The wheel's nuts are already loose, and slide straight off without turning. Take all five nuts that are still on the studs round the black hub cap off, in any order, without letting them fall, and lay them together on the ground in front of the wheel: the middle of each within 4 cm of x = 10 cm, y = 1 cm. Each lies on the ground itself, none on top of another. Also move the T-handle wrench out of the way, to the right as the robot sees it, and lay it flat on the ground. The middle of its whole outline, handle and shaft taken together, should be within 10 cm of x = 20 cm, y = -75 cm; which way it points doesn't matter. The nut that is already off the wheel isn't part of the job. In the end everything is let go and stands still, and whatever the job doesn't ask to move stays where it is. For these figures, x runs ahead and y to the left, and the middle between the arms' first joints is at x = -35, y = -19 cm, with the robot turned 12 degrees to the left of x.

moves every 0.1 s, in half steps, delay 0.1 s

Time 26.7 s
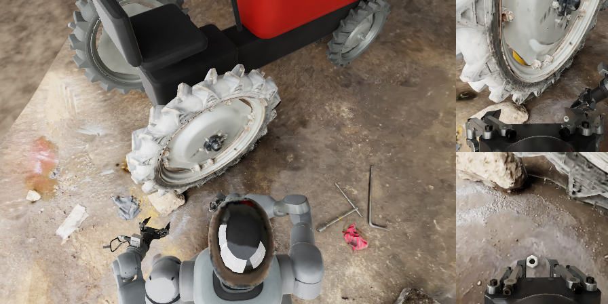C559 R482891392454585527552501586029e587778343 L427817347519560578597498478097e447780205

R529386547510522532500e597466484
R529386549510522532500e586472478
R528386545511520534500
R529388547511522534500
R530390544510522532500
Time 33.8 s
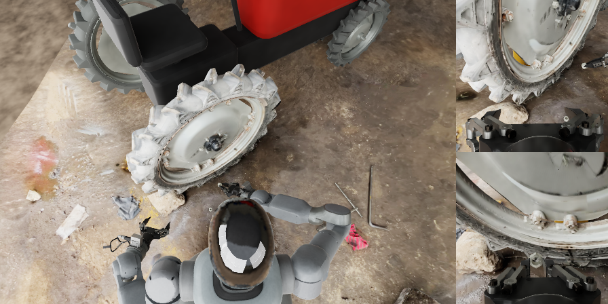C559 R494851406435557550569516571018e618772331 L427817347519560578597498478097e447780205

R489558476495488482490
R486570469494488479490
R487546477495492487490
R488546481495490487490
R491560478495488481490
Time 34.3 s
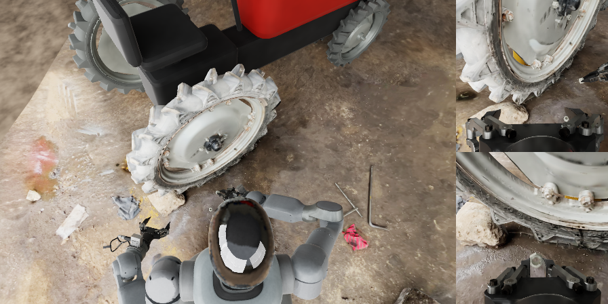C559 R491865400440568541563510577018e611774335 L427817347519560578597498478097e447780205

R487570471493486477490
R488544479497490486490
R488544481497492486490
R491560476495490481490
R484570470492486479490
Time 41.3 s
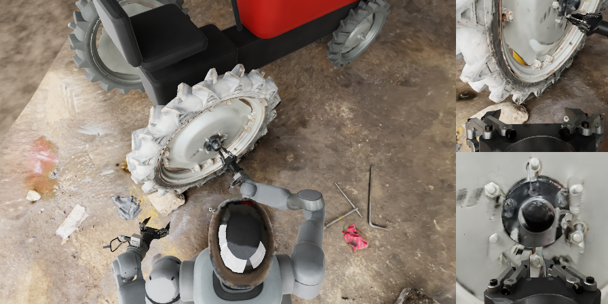C559 R492819451445496584575452547018e596771346 L427817347519560578597498478097e447780205

R498500501500500500482
R497500499500500500482
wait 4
R511500483
R521500466
R530504450
R532508445497498499490
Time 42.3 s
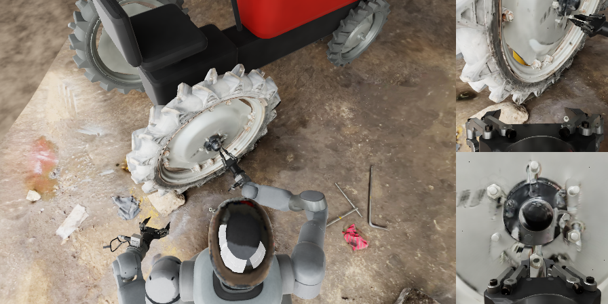C559 R494819446446496584575452546018e599771345 L427817347519560578597498478097e447780205

R522536445487498494490
R508554448479498489490
R497544458482496492490
R490544463480494493490
R490558469476496488490
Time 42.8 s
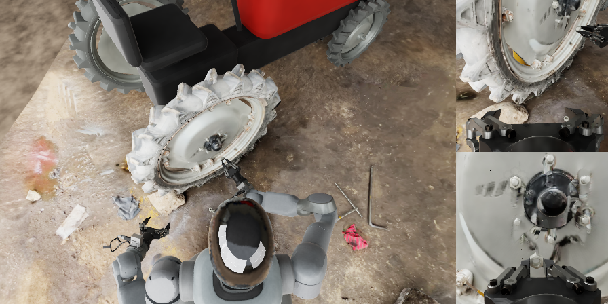C559 R496828436444510582571455554018e606770342 L427817347519560578597498478097e447780205

R489552470479496489490
R483552468479496491490
R483558466477496490490
R483552468479496491490
R482550469479494491490
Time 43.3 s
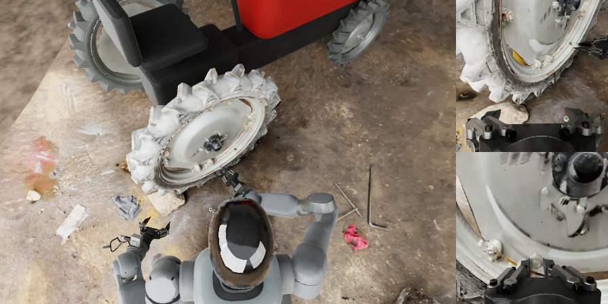C559 R494843429444531577565460564018e606769342 L427817347519560578597498478097e447780205

R483558466476494488490
R484550470479496489490
R482550470479496491490
R481558467477494490490
R486552473479496489490
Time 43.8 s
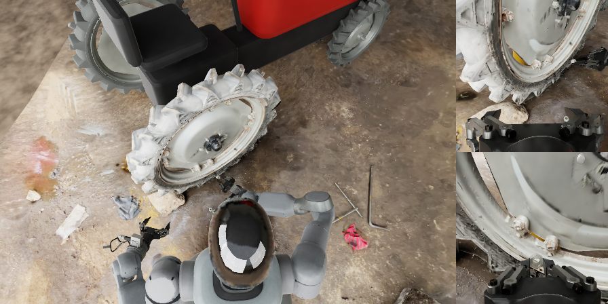C559 R489859419445553564559469575018e602769344 L427817347519560578597498478097e447780205

R488552475479496489490
R485558472476496488490e474512506
R486552475480496488490e474514504
R484550474479498491490
R484558470477498490490
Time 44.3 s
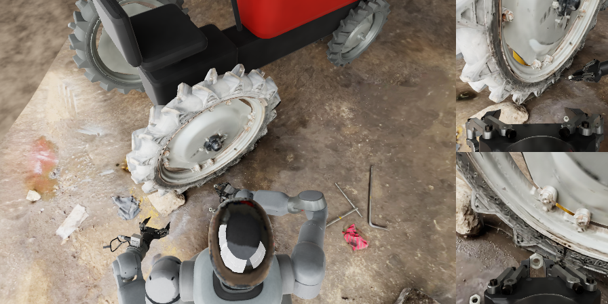C559 R486873412450570551553479582018e595771346 L427817347519560578597498478097e447780205

R486552473479496491490
R486554473479496489490
R489562470476496488490
R486554475479496489490
R489556476481498490490
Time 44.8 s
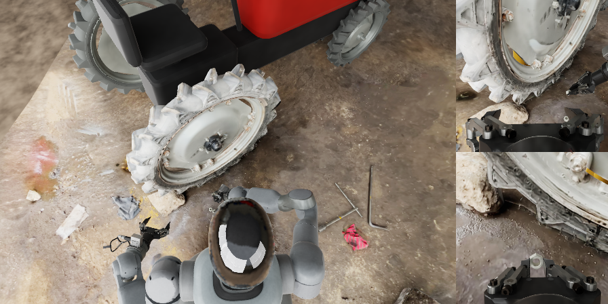C559 R482887404455583533549492587018e585773348 L427817347519560578597498478097e447780205

R489560476481498490490
R491558476484498491490
R493548488491498493490
R499542496494498496490
R501538497
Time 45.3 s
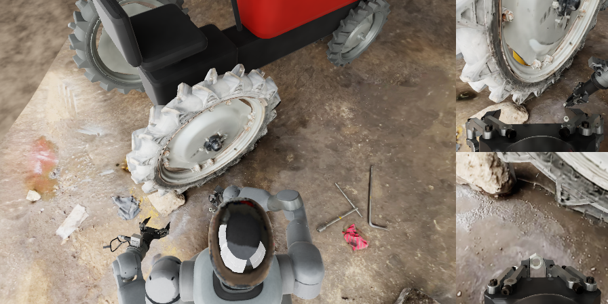C559 R480899399460589522547500588018e574777348 L427817347519560578597498478097e447780205

R503530501
R502516499
R502512499
R503514501
R502518499
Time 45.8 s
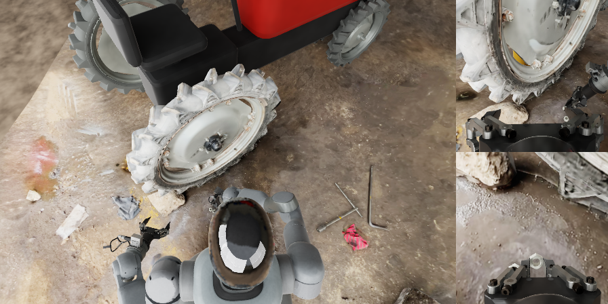C559 R480904399460589522547499588018e571779347 L427817347519560578597498478097e447780205

R502516499
R501514502
R503516501
R502512499
R502506499
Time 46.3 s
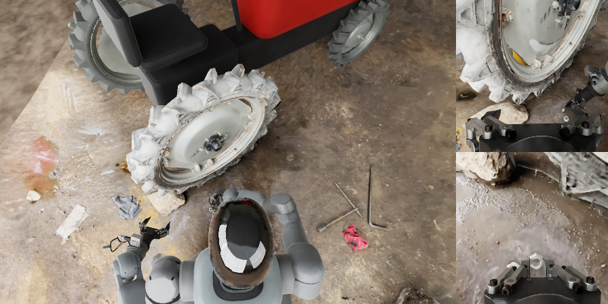C559 R480908399460589522547499588018e568781346 L427817347519560578597498478097e447780205

hold
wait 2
R500500500499500498514
R500500500499500498512
R500500500500500500510
hold
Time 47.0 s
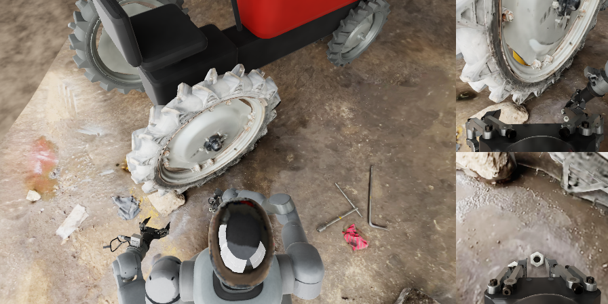C559 R480908399460589522547499588029e569780346 L427817347519560578597498478097e447780205

hold
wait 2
R510470498
R516438498504500499500
R520410514518494497500
R519404521529490497500
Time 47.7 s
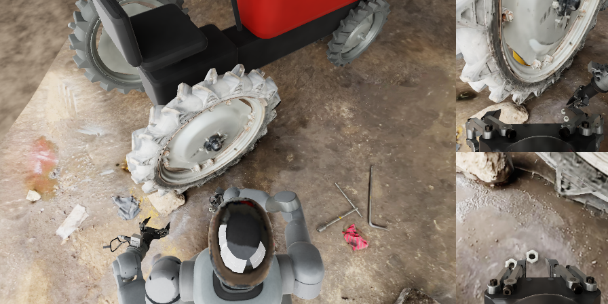C559 R483898401462588527546493588029e576776348 L427817347519560578597498478097e447780205

R519412523533488496500
R523420526535488495500
R522422528536488495500
R520422529536488495500e535456514
R517422528535488495500e527452515
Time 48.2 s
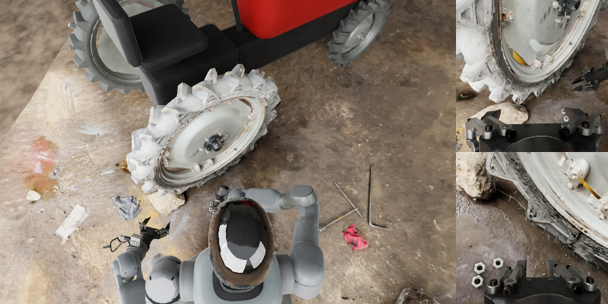C559 R489876410462578551537462585029e589766351 L427817347519560578597498478097e447780205

R520422529536488495500
R522424528536488495500
R522424528534488493500
R520422531536490495500
R521422533536490495500
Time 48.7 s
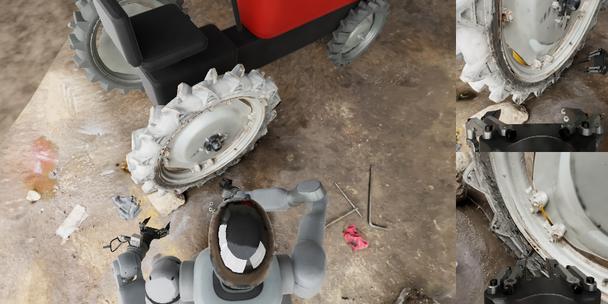C559 R494855420460558571526433570029e596757353 L427817347519560578597498478097e447780205

R522428528534488493500e514458509
R524422534536490495500e511456511
R523422532538490494500
R522430528536488493500
R523426532536488493500
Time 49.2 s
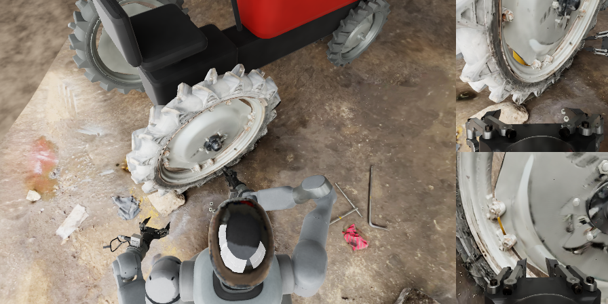C559 R499836429455535582516413546029e600749354 L427817347519560578597498478097e447780205

R524422536536490493500
R524426534536490495500
R522424534536490495500
R526426539536492493500
R525422544538490494500
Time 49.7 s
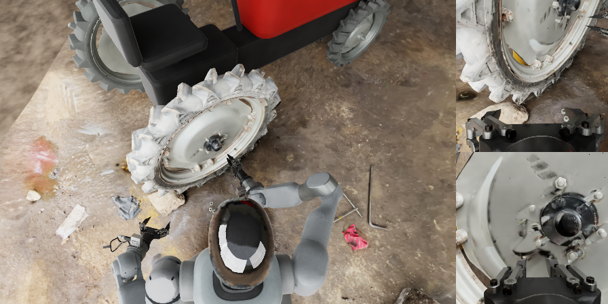C559 R504815437448510585508402516029e602743355 L427817347519560578597498478097e447780205

R511436551532492494500
R500450562524496495500
R480466555515496499500
R475484540506498500500
R477494528
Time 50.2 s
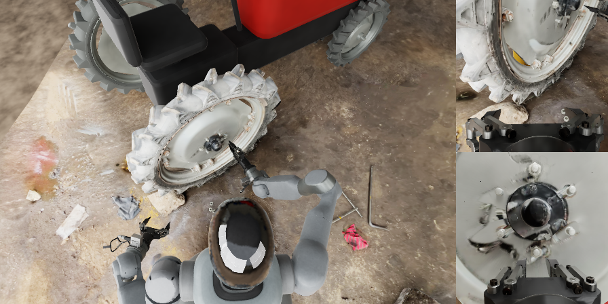C559 R504805450445496583504400498029e599741356 L427817347519560578597498478097e447780205

R482498520
R485496516
R486498514
R485498512
R487498511
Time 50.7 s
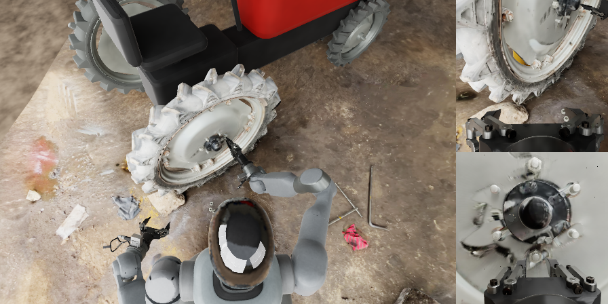C559 R501804454445496583504400498029e596741358 L427817347519560578597498478097e447780205

R489498511
R487498511
R490500508
R493498505500500500470
R496500501500500500470
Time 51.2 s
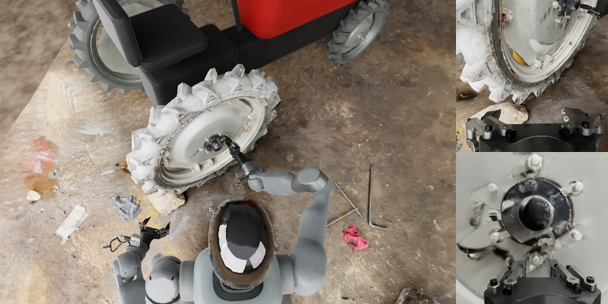C559 R500804456445496583504400498019e594742358 L427817347519560578597498478097e447780205

R496500500500500500480
R496498500501500502482
R496498500501500502482
R496498500500498500482
hold
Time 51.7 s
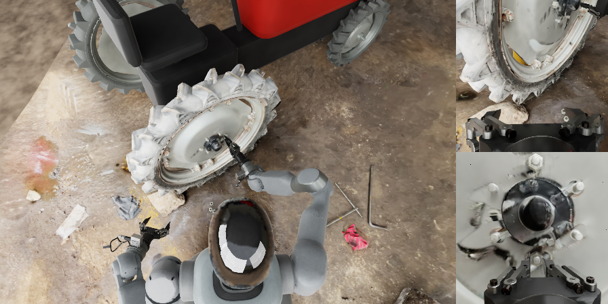C559 R500804456445496583504400498018e594742358 L427817347519560578597498478097e447780205

hold
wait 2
R509500484
R521500466
R530506450498500501490
R534510442
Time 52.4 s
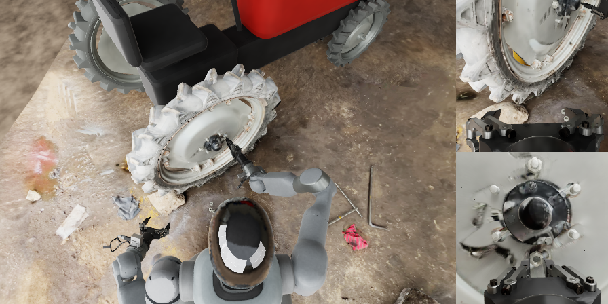C559 R503804451445496583504400498018e597741357 L427817347519560578597498478097e447780205

R521530443486504503490
R510552447474508504490
R498540460478504504490
R491540465479504506490
R492554469472508506490
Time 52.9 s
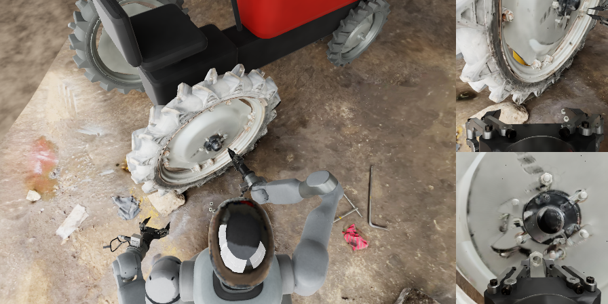C559 R505814441448508585507401514018e602742355 L427817347519560578597498478097e447780205

R487546471478506504490
R485544472478506504490
R483554468472508506490
R483544468478504504490
R484544470478504504490
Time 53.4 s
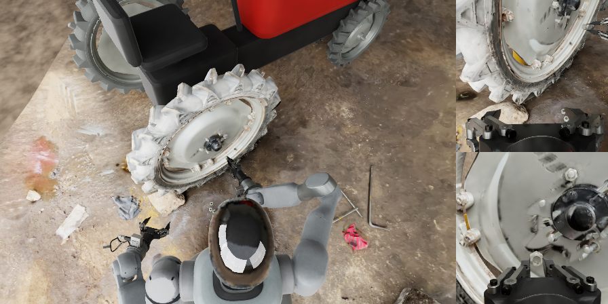C559 R502827433453526584512407535018e601745355 L427817347519560578597498478097e447780205

R486554469472508506490
R484544470478506504490
R482542470478506504490
R484552470472508506490
R485544472478504504490e485504506
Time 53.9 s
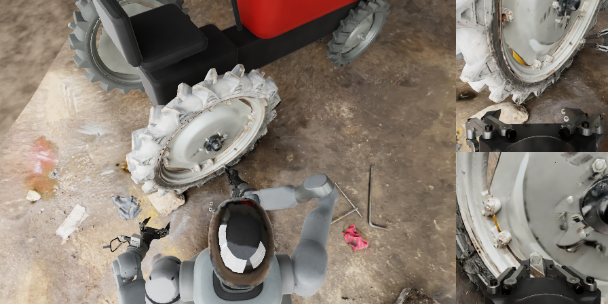C559 R500840427457543580519418554018e600748355 L427817347519560578597498478097e447780205

R486542473478506504490e483502506
R485552472474508506490
R486544475478506504490
R486544475478506504490
R486552473472508506490
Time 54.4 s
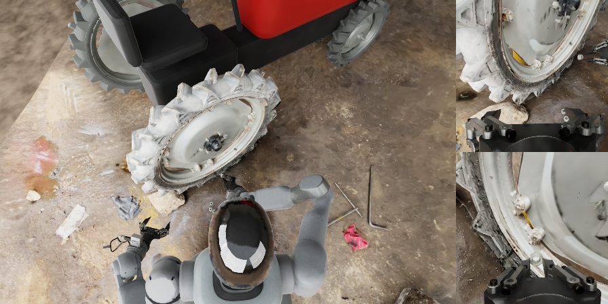C559 R497852420460557572525431568018e596751355 L427817347519560578597498478097e447780205

R489544476478506504490
R490542478480506503490
R487552473474508506490e480510503
R488544475478506504490e480508503
R487544477480506503490
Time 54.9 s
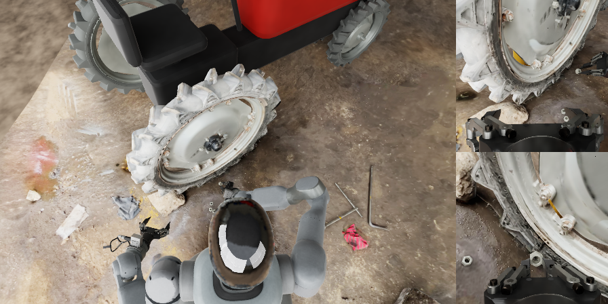C559 R494864413461569561531448579018e593755355 L427817347519560578597498478097e447780205

R487556473472508504490
R489546476478506504490
R491542482480508503490
R487556473474510504490
R490546478478506504490
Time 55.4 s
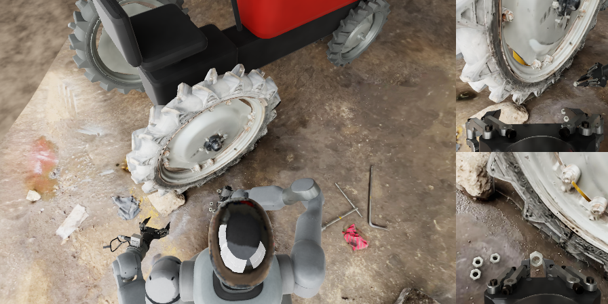C559 R492877406462580547538467587018e589759355 L427817347519560578597498478097e447780205

R490544480478506504490
R489552476474510504490
R490544478480508503490
R488546481482506503490
R490554480478506504490
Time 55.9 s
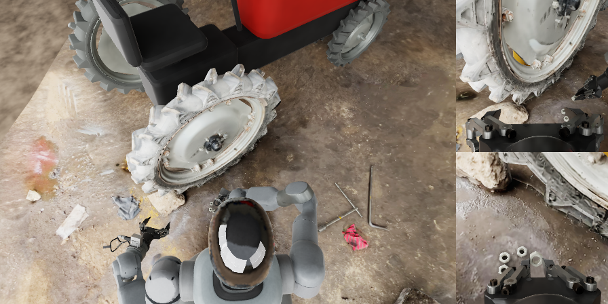C559 R488890399461587530544489589018e583766353 L427817347519560578597498478097e447780205

R491550482480506503490
R497544493490504502490
R498538501496502501490
R499536498
R502530499497502499490
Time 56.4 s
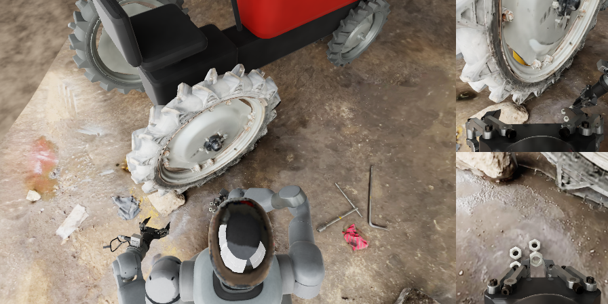C559 R487901396460589522547499588018e578771351 L427817347519560578597498478097e447780205

R500516500
R500512500
R502514499
R502518499
R502518499e498520488
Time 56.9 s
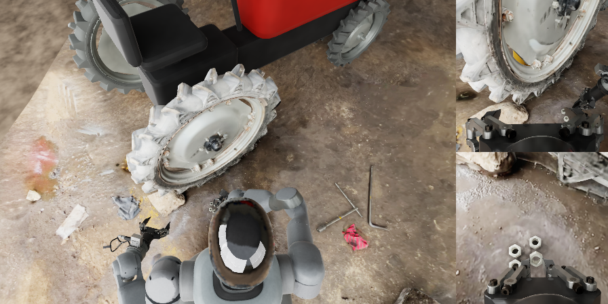C559 R487905396460589521547500588018e576774350 L427817347519560578597498478097e447780205

R500516500e499520485
R502516499
R503510503
R501504502
hold
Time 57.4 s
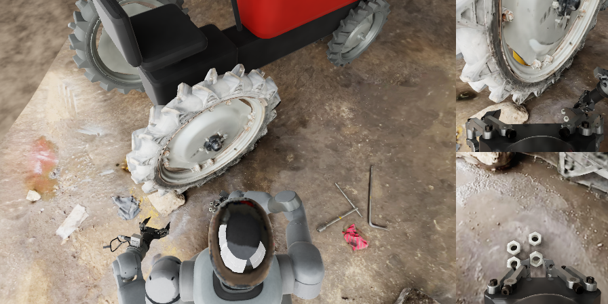C559 R487908395461589521547500588018e575777348 L427817347519560578597498478097e447780205

hold
hold
R498500501500500500514
R500500500500500500512
R500500500500500500510
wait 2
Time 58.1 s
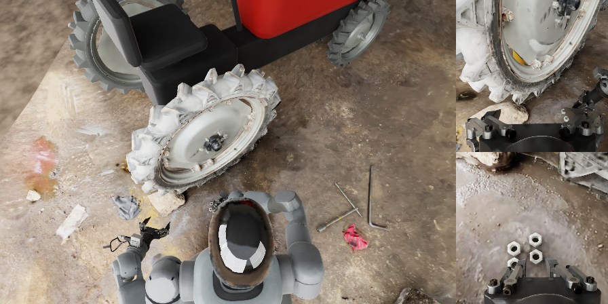C559 R487907396461589521547500588028e576776348 L427817347519560578597498478097e447780205

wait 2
R506468498502500499500
R513436495504498500500
R508410505519494499500
R503406514530492495500
R492412507532488494500
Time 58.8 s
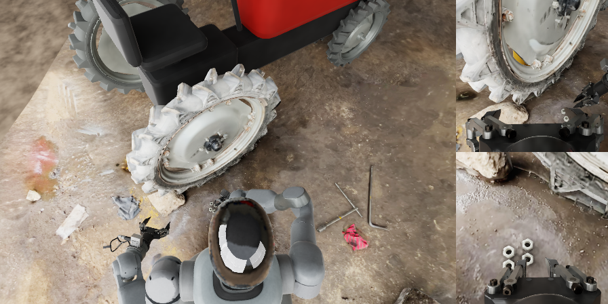C559 R489892399462587533545487588028e583770351 L427817347519560578597498478097e447780205

R487418511535488495500
R493424516534488493500
R492426512534488493500
R491422516536488493500
R492424514536488493500
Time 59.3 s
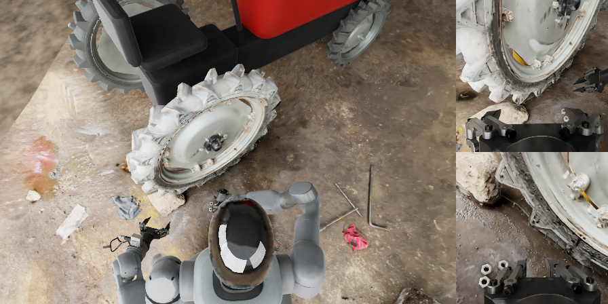C559 R486873404462576553536459584028e588763353 L427817347519560578597498478097e447780205

R493424516536488493500
R494426517536488493500e495466515
R494426517536488493500e489464517
R489424517536488495500
R488426513536488493500
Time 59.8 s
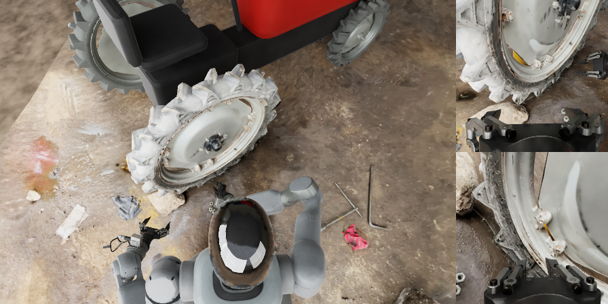C559 R484851411459554574525429566028e588756356 L427817347519560578597498478097e447780205

R491426514536488493500
R489422517536488493500
R492426518536490493500e482466515
R490424519536490493500e478464515
R487426518538488492500
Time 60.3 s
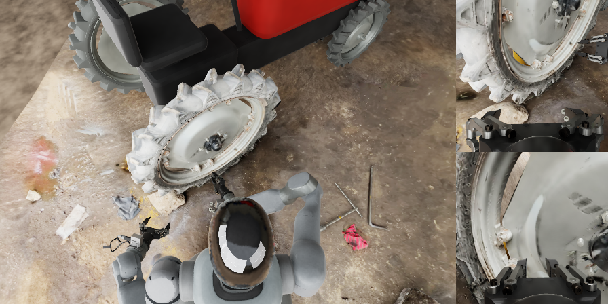C559 R482832416455533583516411543028e586750358 L427817347519560578597498478097e447780205

R489426517538488492500
R493428520536488493500
R493424526538490492500
R494424528538492492500
R483436539532492494505e472470511
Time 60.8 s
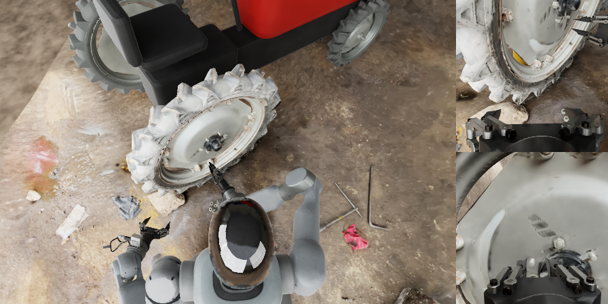C559 R479811421447505585507401510028e582743361 L427817347519560578597498478097e447780205

R474448551526494494505e466474511
R470468550516496496500
R475488540
R482496531
R485496523
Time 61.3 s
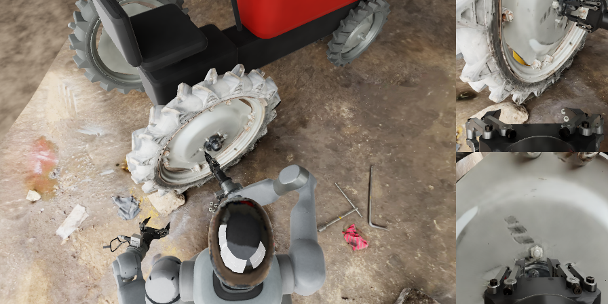C559 R474804431445497583504400499033e576740362 L427817347519560578597498478097e447780205

R487494518
R489496515
R491496514
R491496514e502510499
R492498514e504512499
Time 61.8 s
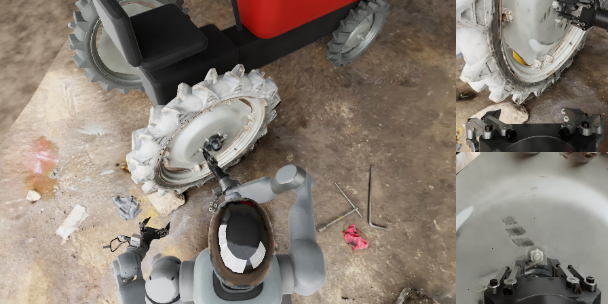C559 R470804434444496583504400498033e574740363 L427817347519560578597498478097e447780205

R498498516
R499498515
R498498507500500500466
R498498501500500500466
R498498501500500500477
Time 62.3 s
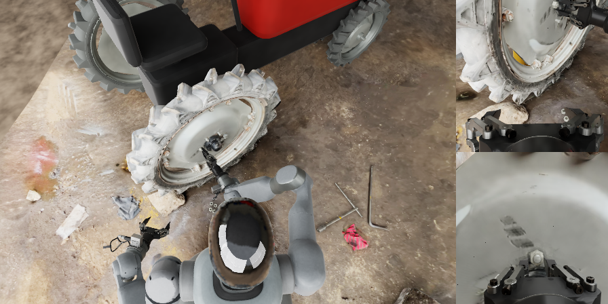C559 R470803436445496583505400498018e574741362 L427817347519560578597498478097e447780205

R500500500500500500482
R500500500500500500482
R500500500500500500482
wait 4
R511502483
R521502466
R533506451
R537510445497500499490
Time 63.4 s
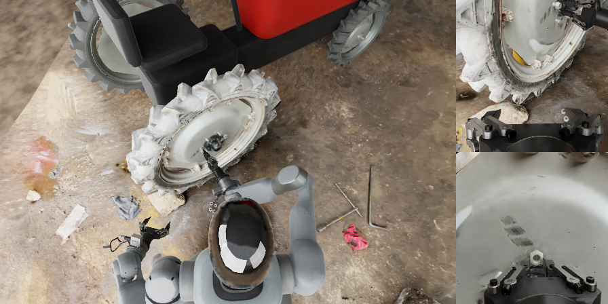C559 R472803432445496583505400498018e576742362 L427817347519560578597498478097e447780205

R534534448484504502490
R530554456474508504490
R517540472480506503490
R511542479480506503490
R514558480472508506490
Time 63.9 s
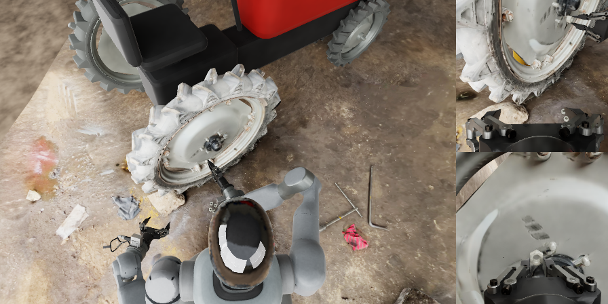C559 R479812422448507585507401512018e582744361 L427817347519560578597498478097e447780205

R508546482478506504490
R509544484478506504490e500502500
R513554482471508507490e500502500
R506542483478506504490
R505544481478506504490
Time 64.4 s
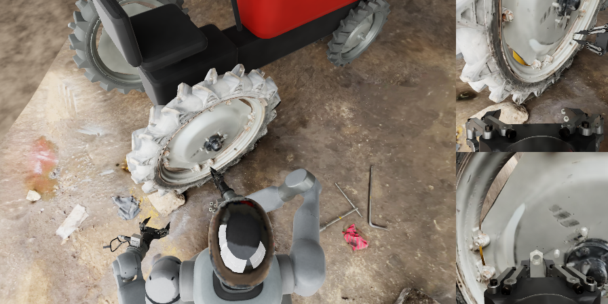C559 R481827418453526584512407535018e584746360 L427817347519560578597498478097e447780205

R511558479472508504490
R511544483478506504490
R509542486478506504490
R512556480472510506490
R509542486480508503490
